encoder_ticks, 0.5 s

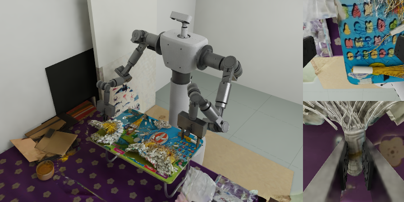R joints 114 -67 -100 -83 25 91 2, 445 -416 44, 21 2 -98, 8 -100 0, 12. L joints -133 -76 113 -112 -45 141 -48, 476 428 378, -1 -2 -100, 3 -100 1, 94. Camera 1498 1049 1466, -61 -55 -56, -67 74 0
3346,1280,913,1106,2334,3086,2070,12,538,1183,3337,778,1539,3650,1504,94

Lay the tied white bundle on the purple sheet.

3343,1276,909,1143,2334,3048,2061,0,538,1183,3337,778,1539,3650,1504,94
